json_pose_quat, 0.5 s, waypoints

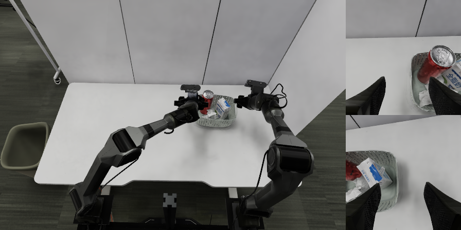R 439 -333 184, 58 1 -81, -7 -100 -7, 59. L 443 -87 183, 74 -10 -67, -7 -99 7, 59. Camera -146 -15 959, 55 1 -84, 3 -100 1
{"right": {"position": [0.439, -0.333, 0.184], "rotation": [0.021, -0.951, 0.045, -0.304], "gripper": 0.059}, "left": {"position": [0.443, -0.087, 0.183], "rotation": [0.046, 0.913, -0.020, 0.404], "gripper": 0.059}}

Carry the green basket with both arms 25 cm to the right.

{"done": true}
